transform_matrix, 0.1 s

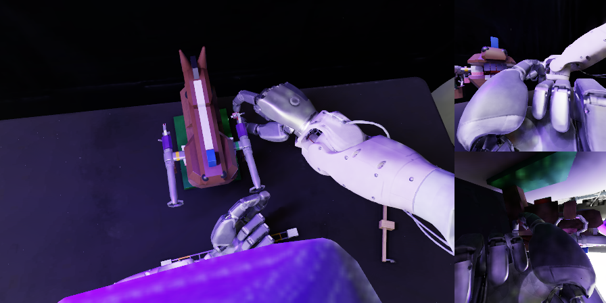R 577 -64 106, 32 70 -64, -86 -7 -50, 9, tips -44 -83 191, -42 -103 195, -27 -77 97, -7 -80 92, 12 -87 82. L 381 -73 155, 51 -39 77, 9 -86 -50, 0, tips -40 88 182, -40 99 188, -27 81 96, -7 82 90, 12 88 79. Camera 173 13 798, 42 -6 -91, -13 -99 0
right matrix: 0.393 -0.862 0.318 0.577 -0.715 -0.069 0.696 -0.064 -0.578 -0.501 -0.643 0.106; gripper: 0.009; thumb: -0.044 -0.083 0.191; index: -0.042 -0.103 0.195; middle: -0.027 -0.077 0.097; ring: -0.007 -0.080 0.092; little: 0.012 -0.087 0.082
left matrix: -0.858 0.086 0.507 0.381 -0.318 -0.863 -0.392 -0.073 0.404 -0.497 0.768 0.155; gripper: 0.000; thumb: -0.040 0.088 0.182; index: -0.040 0.099 0.188; middle: -0.027 0.081 0.096; ring: -0.007 0.082 0.090; little: 0.012 0.088 0.079

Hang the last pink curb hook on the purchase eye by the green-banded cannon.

right matrix: 0.441 -0.813 0.380 0.573 -0.687 -0.033 0.726 -0.063 -0.578 -0.581 -0.573 0.113; gripper: 0.000
left matrix: -0.858 0.086 0.507 0.381 -0.319 -0.863 -0.392 -0.073 0.404 -0.498 0.768 0.155; thumb: -0.040 0.087 0.182; index: -0.039 0.098 0.187
